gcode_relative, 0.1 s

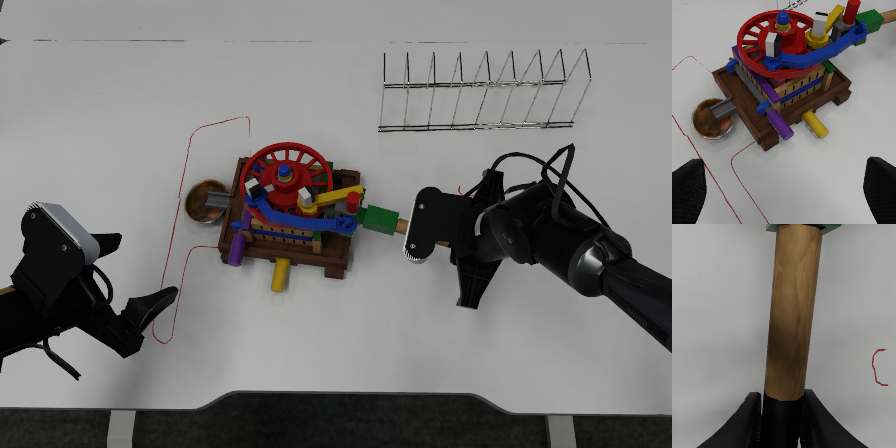R 312 -159 97, 29 11 -95, 94 -21 26, 20. L 229 210 210, 57 -52 -64, -67 -74 1, 85. Camera -7 -10 853, 42 1 -91, 2 -100 -1

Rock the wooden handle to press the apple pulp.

T1 G91 G1 X-10.4 Y5.4 Z0.0 A-0.3 B0.0 C-4.0 S19.7
T2 G91 G1 X0.0 Y0.0 Z0.0 A0.0 B0.0 C0.0 S85.4
